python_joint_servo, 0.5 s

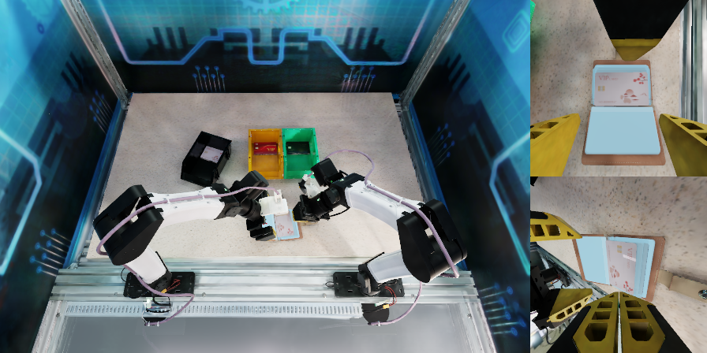R joints 29 82 42 -35 -34 26, 187 -98 65, -8 59 -80, 10 -80 -59, 0. L joints -52 93 49 -16 17 25, 187 -19 57, 6 -56 -83, -99 -12 1, 91. Camera -172 2 942, 50 0 -87, 0 -100 1
right.servo_j([0.499, 1.423, 0.727, -0.619, -0.588, 0.456])
right.gripper.move(0.000)
left.servo_j([-0.914, 1.620, 0.859, -0.279, 0.305, 0.438])
left.gripper.move(0.091)

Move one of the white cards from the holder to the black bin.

right.servo_j([0.505, 1.495, 0.672, -0.489, -0.582, 0.465])
left.servo_j([-0.947, 1.683, 0.844, -0.177, 0.276, 0.403])
